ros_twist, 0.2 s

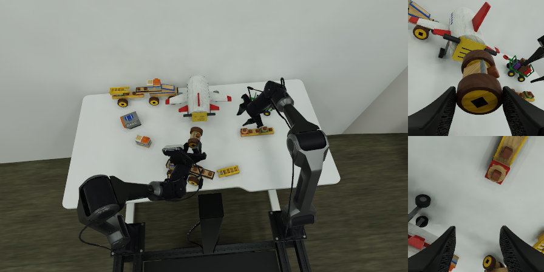R 425 -185 139, 9 40 -91, -90 -36 -24, 48. L 293 37 177, 89 -33 -31, -16 -87 46, 51. Camera -145 19 1007, 50 -3 -87, -7 -100 -1

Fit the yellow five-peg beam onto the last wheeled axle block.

right_twist: {linear: {x: 0.015, y: -0.109, z: -0.070}, angular: {x: -0.04, y: 0.24, z: -0.43}}
right_gripper: {position: 0.049}
left_twist: {linear: {x: 0.000, y: 0.000, z: 0.000}, angular: {x: 0.00, y: 0.00, z: 0.00}}
left_gripper: {position: 0.010}
